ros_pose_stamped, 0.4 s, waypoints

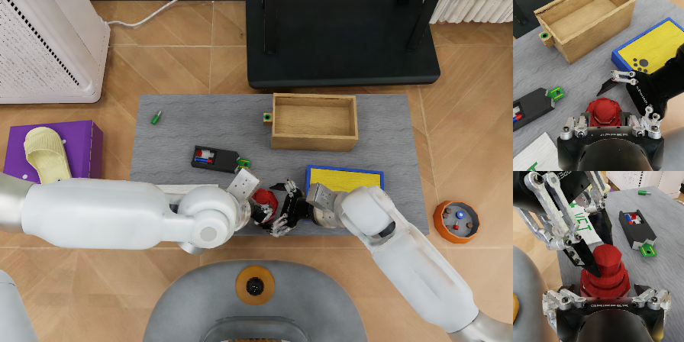R 385 -22 301, 23 68 -70, 95 -32 0, 97. L 384 -16 367, 35 -30 -89, -65 -76 0, 48. Camera 155 -4 1198, 34 0 -94, -1 -100 0
right_pose: {position: {x: 0.3852, y: -0.0219, z: 0.3011}, orientation: {x: -0.749, y: -0.537, z: -0.316, w: 0.225}}
right_gripper: {position: 0.0971}
left_pose: {position: {x: 0.3837, y: -0.0157, z: 0.3670}, orientation: {x: 0.911, y: -0.337, z: 0.224, w: 0.082}}
left_gripper: {position: 0.0482}

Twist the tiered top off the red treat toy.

right_pose: {position: {x: 0.3866, y: -0.0203, z: 0.2975}, orientation: {x: -0.750, y: -0.538, z: -0.313, w: 0.224}}
right_gripper: {position: 0.0463}
left_pose: {position: {x: 0.3839, y: -0.0157, z: 0.3677}, orientation: {x: 0.909, y: -0.338, z: 0.227, w: 0.083}}
left_gripper: {position: 0.0000}
